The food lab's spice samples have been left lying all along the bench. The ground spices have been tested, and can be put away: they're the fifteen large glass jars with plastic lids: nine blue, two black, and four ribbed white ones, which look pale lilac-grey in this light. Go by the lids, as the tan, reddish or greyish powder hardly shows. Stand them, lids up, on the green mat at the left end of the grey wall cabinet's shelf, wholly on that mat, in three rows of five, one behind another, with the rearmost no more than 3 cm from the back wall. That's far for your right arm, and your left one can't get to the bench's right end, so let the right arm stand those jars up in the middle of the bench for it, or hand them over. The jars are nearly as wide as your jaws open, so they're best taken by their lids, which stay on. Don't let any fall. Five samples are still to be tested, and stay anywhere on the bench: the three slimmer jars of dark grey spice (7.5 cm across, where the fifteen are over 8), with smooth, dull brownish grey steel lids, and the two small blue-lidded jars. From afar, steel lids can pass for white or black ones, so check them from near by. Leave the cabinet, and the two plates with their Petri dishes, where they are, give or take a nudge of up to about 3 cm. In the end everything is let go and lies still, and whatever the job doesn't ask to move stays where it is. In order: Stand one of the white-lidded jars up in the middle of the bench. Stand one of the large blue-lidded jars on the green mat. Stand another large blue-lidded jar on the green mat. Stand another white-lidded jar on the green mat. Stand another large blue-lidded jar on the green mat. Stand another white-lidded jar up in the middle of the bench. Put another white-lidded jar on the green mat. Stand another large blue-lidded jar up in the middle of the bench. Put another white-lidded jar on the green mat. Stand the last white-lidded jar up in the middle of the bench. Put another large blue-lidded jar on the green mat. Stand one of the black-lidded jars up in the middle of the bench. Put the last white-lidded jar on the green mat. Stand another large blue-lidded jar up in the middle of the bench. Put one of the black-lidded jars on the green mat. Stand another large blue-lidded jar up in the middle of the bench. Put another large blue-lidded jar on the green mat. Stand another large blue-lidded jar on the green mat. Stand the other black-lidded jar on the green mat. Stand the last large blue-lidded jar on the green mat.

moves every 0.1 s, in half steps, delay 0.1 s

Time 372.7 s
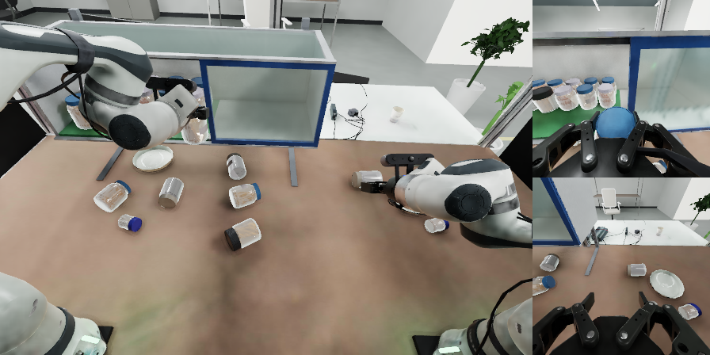C545 R594642387502566575600496500088e647539260 L444603431507538592600501492069e381535286

L459468564504504500490
L467474562
L472492578502504500490
L479508591500504498490
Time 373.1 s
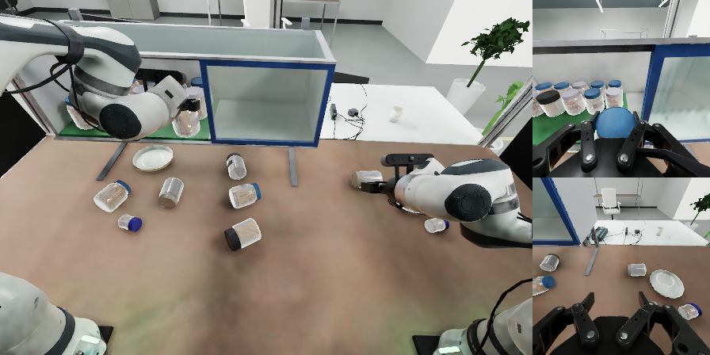C545 R594642387502566575600496500088e647539260 L437602439504537593600502494069e381536290

L489512587500506496490
L497518590500508496490
L499518586500508496490
L500514580500506498490
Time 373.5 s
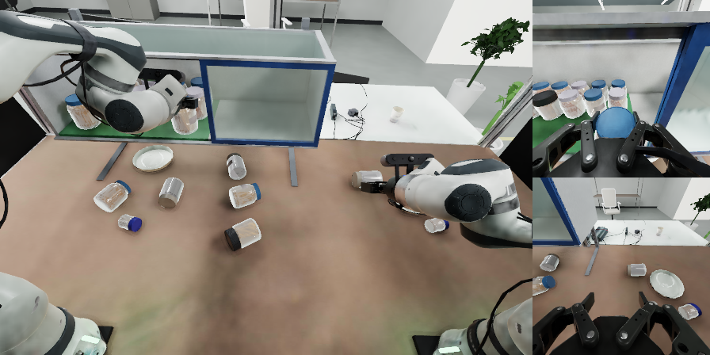C545 R594642387502566575600496500088e647539260 L435606447504538592600501495069e383536298

L502508570502506498490
L503498554502508498490
L503492546504508498490
L502488540504508498490
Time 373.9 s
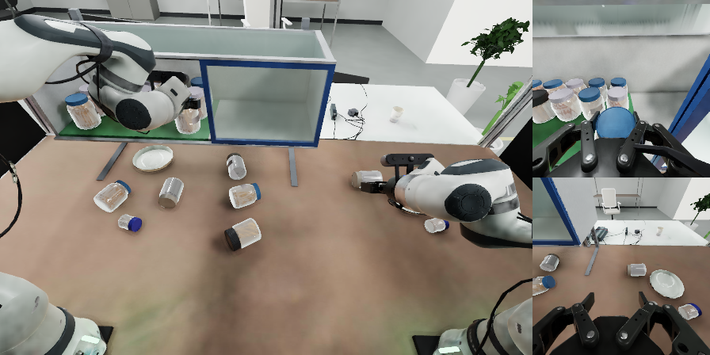C545 R594643387502566575600496500088e647539260 L435611454504539592600501495069e384538306

L500486536504506498490
L500488536502506498490
L498490534502506498490
L498490536502506498490
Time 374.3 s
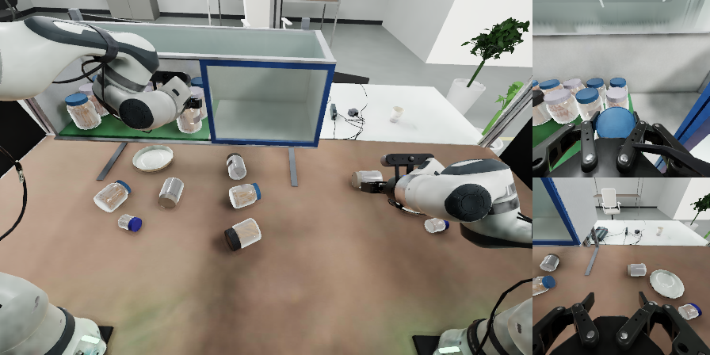C545 R594643387502566575600496500088e647539260 L435612457504539592600501495069e385539309

L498492536504506498490
L500488530504508498490
L499486524504506498490
L499482520502506498490
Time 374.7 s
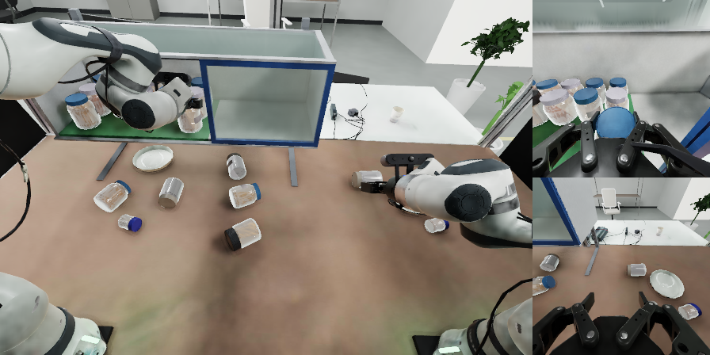C545 R594643387502566575600496500088e647539260 L435614459505539592600501495069e385539312

L499478518502506498490
L499478516502506498490
L497480516502506498490
L497484514
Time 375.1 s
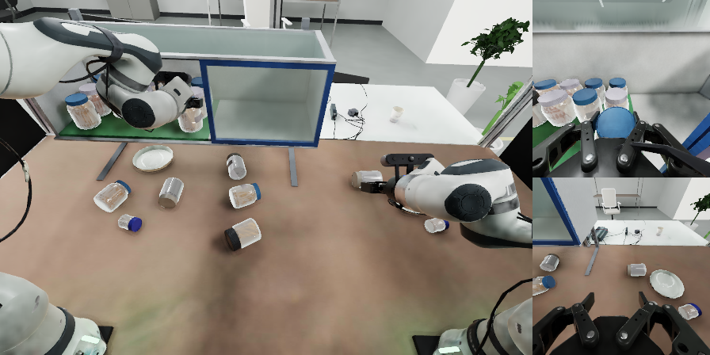C545 R594643387502566575600496500088e647539260 L435612460506539592600500493069e385539312

L497490510
L500498506
L504502502
L504502500
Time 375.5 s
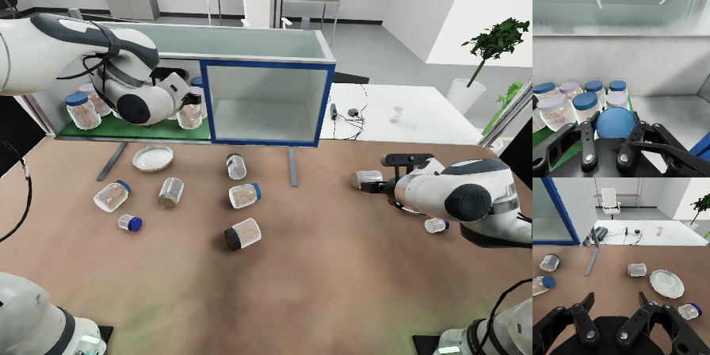C545 R594643387502566575600496500088e647539260 L434611462507538592600500492069e385540313

L504500498
L504498498
L502498498
L502498498
L502498498
L502498498
L502498498
L502498498
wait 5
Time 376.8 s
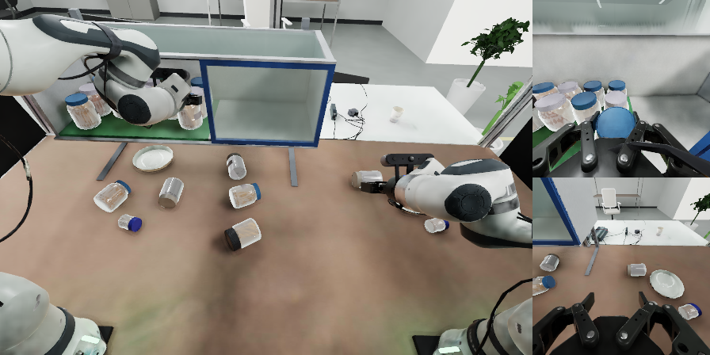C545 R594642387502566575600496500088e647539260 L435611462508538592600500492069e385540314

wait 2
L499500510
L499504520
L499512524
L500522528
L497526524
L497530522
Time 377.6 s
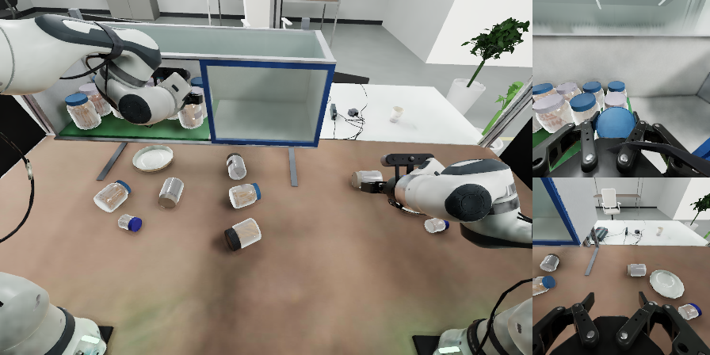C545 R594642387502566575600496500088e647539260 L435612463508538592600499491069e386540315

L497530518
L497528514
L495522512
L497520512
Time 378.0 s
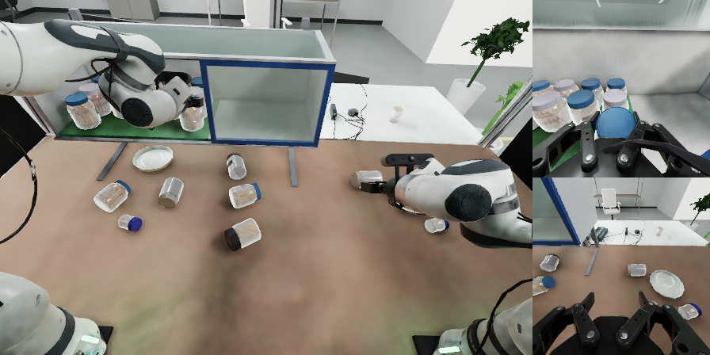C545 R594642387502566575600496500088e647539260 L435615464508539592600499491069e386541317

L499520512
L499518510
L499516510
L501512510
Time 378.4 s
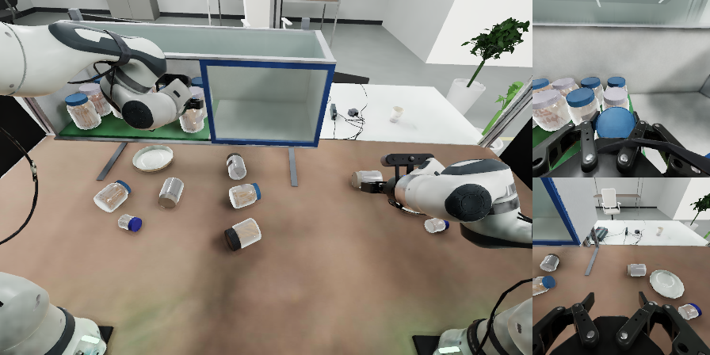C545 R594642387502566575600496500088e647539260 L435617464508539592600499491069e386541317

L501508510
L501508510
L501506510
L500508508
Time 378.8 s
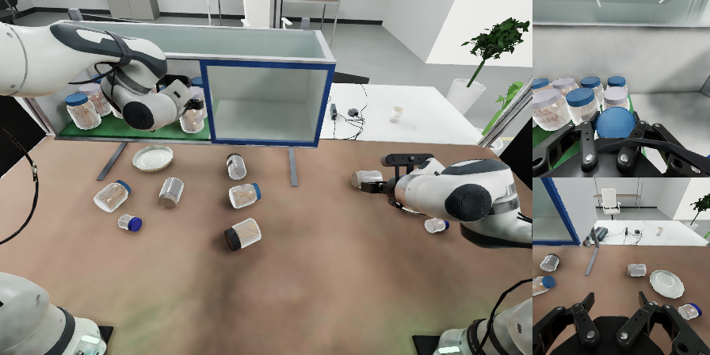C545 R594642387502566575600496500088e647539260 L435617465508538592600500492069e386541318

L500506506
L500504504
hold
hold
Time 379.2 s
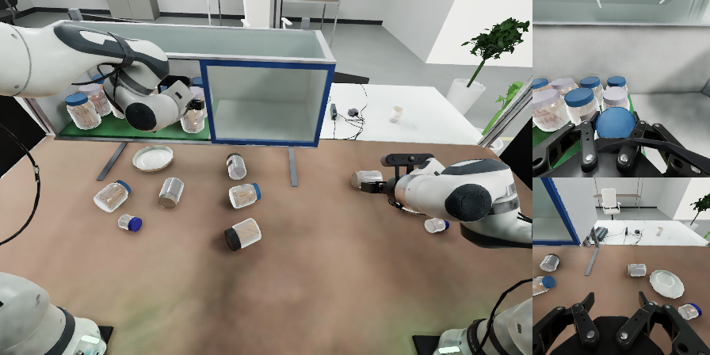C545 R594642387502566575600496500088e647539260 L435618466508538592600500492069e387542319

hold
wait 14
L498502498500500500519
L498502498500500500519
L498502498500500500519
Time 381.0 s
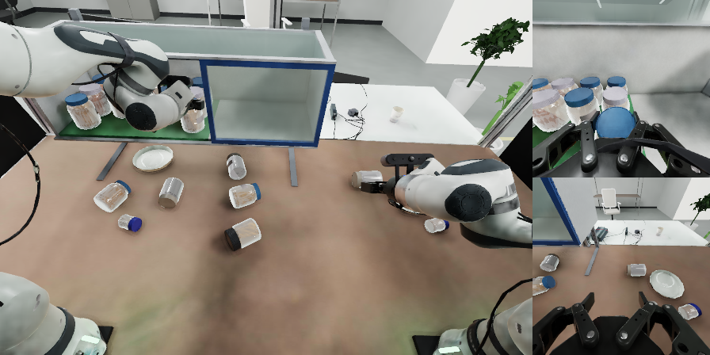C545 R594642387502566575600496500088e647539260 L435618466508538592600500492077e387542319

L498502498498500500511
hold
L502502498
L504502498
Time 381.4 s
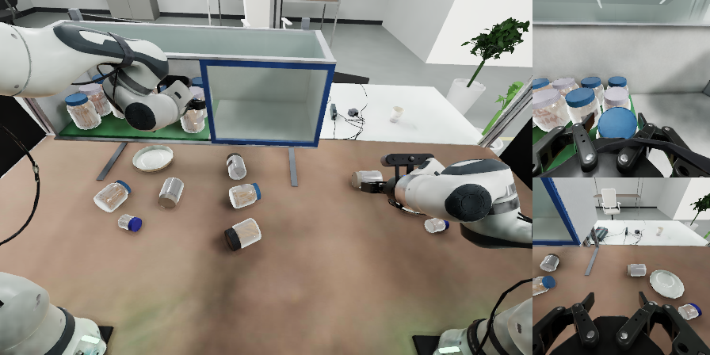C545 R594642387502566575600496500088e647539260 L435618466508538592600500492087e386542319

L504502498
L502502498
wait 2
L499498488
L495494478
L490486459
L482478437
L475468411
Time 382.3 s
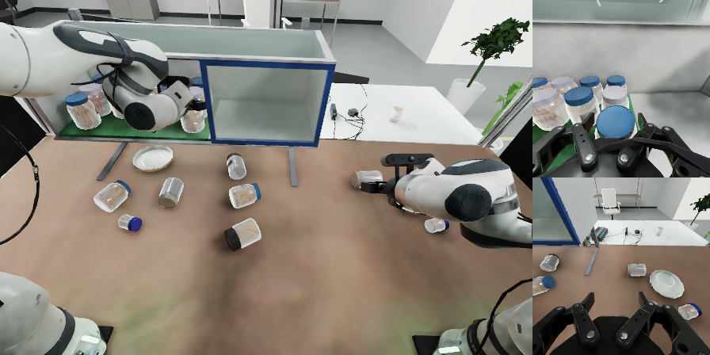C545 R594642387502566575600496500088e647539260 L435617462509539592600499491087e386540315

L472460395
L473464411
L481476413500498506500
L489488416498500508500
